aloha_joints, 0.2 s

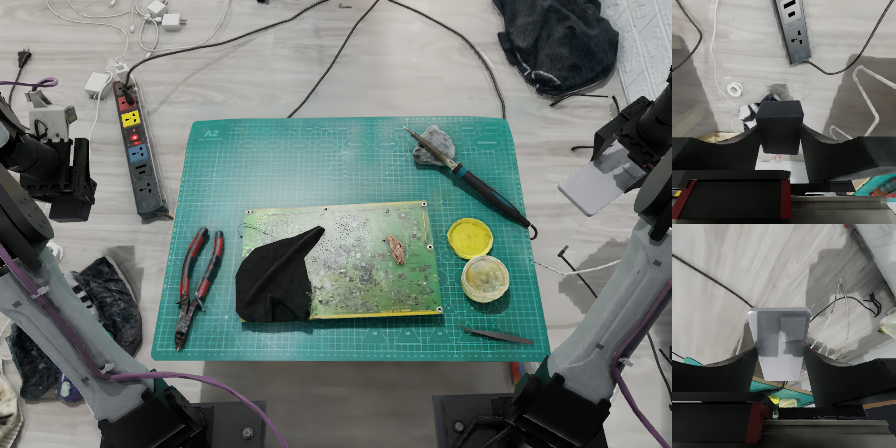R joints -32 139 115 -60 4 25, 396 -468 17, 6 -12 -99, -84 -54 2, 72. L joints 33 136 102 -43 9 33, 400 484 -15, 28 -1 -96, -1 -100 0, 58. Camera -15 9 721, 42 1 -91, -3 -100 -2
[0.579, 2.367, 1.780, -0.751, 0.159, 0.577, 0.66, -0.551, 2.418, 2.008, -1.050, 0.068, 0.442, 0.83]

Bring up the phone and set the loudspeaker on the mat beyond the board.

[0.516, 2.180, 1.707, -0.878, 0.226, 0.760, 0.20, -0.574, 2.267, 2.007, -1.231, 0.033, 0.580, 0.36]
